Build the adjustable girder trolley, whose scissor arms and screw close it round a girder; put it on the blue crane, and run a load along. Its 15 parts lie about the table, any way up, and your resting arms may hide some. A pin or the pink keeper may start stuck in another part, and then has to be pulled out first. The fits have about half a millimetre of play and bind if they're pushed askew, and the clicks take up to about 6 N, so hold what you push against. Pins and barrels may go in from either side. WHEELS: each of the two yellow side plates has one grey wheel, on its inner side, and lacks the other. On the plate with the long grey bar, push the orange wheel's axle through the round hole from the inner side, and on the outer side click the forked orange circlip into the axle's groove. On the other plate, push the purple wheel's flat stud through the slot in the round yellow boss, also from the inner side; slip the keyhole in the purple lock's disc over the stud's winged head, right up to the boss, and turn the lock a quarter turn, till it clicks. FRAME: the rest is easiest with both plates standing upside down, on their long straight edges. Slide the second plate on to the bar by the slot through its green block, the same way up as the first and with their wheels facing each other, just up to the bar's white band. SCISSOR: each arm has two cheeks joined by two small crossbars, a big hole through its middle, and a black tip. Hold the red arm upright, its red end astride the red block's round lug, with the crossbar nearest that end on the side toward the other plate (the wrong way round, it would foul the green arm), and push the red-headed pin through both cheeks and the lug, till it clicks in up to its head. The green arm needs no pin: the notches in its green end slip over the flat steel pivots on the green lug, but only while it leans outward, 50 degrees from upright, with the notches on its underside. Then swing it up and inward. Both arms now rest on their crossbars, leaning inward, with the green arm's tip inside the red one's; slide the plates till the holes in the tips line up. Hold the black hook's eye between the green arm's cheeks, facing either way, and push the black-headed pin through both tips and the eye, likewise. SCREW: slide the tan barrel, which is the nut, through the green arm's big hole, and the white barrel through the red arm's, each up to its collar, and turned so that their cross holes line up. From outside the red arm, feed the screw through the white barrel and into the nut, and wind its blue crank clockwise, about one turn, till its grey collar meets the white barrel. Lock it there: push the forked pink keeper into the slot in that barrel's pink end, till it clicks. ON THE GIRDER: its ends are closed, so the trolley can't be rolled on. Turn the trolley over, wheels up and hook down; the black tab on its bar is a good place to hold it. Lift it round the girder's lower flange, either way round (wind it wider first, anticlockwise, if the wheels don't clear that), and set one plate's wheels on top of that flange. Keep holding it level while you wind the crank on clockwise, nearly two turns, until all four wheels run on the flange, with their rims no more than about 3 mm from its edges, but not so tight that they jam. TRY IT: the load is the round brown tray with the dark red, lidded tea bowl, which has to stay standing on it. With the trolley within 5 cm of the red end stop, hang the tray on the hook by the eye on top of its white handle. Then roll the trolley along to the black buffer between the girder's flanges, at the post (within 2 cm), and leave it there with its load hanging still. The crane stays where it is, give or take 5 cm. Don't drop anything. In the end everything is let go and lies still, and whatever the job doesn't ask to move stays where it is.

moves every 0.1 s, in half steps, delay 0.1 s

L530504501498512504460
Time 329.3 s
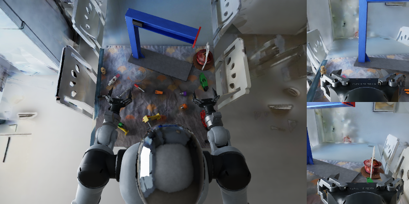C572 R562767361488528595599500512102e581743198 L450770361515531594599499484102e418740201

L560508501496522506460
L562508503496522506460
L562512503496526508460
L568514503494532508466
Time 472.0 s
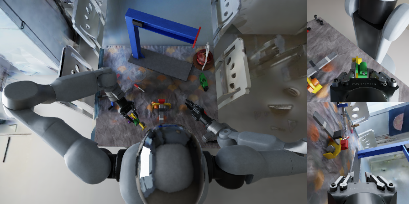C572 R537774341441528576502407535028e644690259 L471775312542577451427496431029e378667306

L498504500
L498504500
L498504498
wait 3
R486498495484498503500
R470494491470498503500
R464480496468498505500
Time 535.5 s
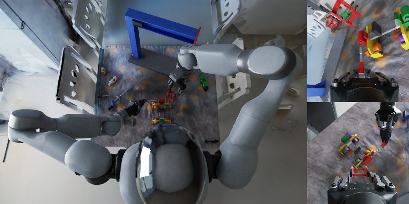C572 R519765347484597481428501569046e584631321 L481790348549561562501571429014e369692289

R476496501500464500490e505536522
R472496499500464504490
R474496501500462502490
R476498501500464500490
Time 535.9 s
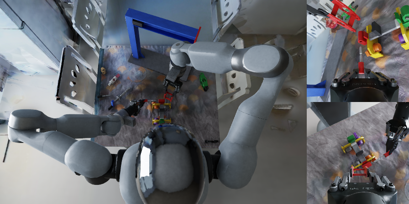C572 R515764347489597477411501547046e582636325 L481790348549561562501571429014e369692289

R476500501500464500490e493538522
R476500499500464500490e501546522
R472498497498470504490
R480498501500478502490
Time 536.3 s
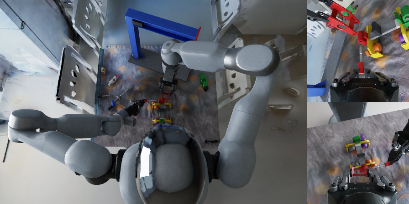C572 R511764347496597475402501522046e579642329 L481790348549561562501571429014e369692289

R484500501500484500490e501530514
R484502501500484500490e507540516
R480502499500484502490
R482500499500482500490
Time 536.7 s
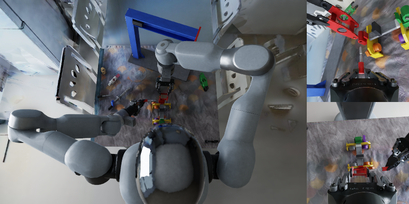C572 R508764347499597475400501509046e578647331 L481790348549561562501571429014e369692289

R486500499500486500490e498526510
R492502500e508526508 Le502494510
R496502500 Le502494510
hold
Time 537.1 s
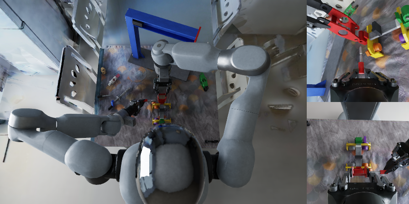C572 R506764346501597475400501501046e577651332 L481790349549561562501571429014e369691290

hold
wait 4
R496500500500500494490
R490500500500500490490
R484502501499500488490
